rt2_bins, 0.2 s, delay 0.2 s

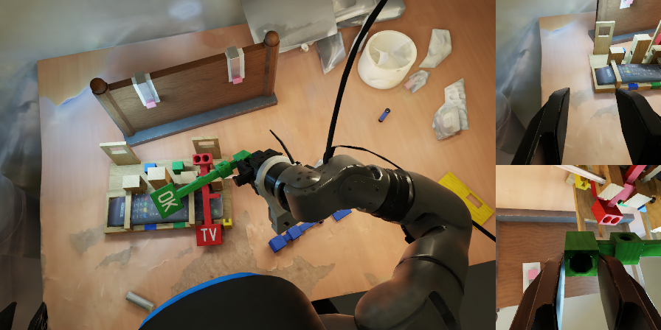R 280 -97 137, 66 18 -73, -15 98 11, 22. L 192 252 174, 85 -39 -35, -42 -91 0, 35. Camera 90 -14 687, 32 -14 -94, -40 -92 0

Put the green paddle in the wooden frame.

0 128 128 128 128 128 128 255 134 108 142 142 122 109 146
